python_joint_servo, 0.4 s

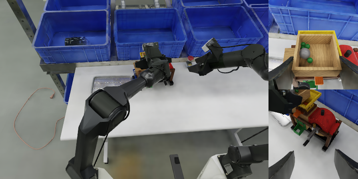R joints -7 77 -63 49 52 -70, 357 -193 251, 56 53 -64, 68 -73 0, 59. L joints -51 115 -97 59 48 -84, 451 -16 217, 85 0 -52, 4 -100 6, 61. Camera -137 126 733, 62 -7 -78, -11 -99 0
right.servo_j([-0.117, 1.340, -1.091, 0.859, 0.899, -1.220])
right.gripper.move(0.059)
left.servo_j([-0.885, 2.006, -1.685, 1.021, 0.838, -1.468])
left.gripper.move(0.061)

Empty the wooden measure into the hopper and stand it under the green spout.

right.gripper.move(0.060)
left.servo_j([-0.885, 2.002, -1.685, 1.070, 0.929, -1.475])
left.gripper.move(0.050)
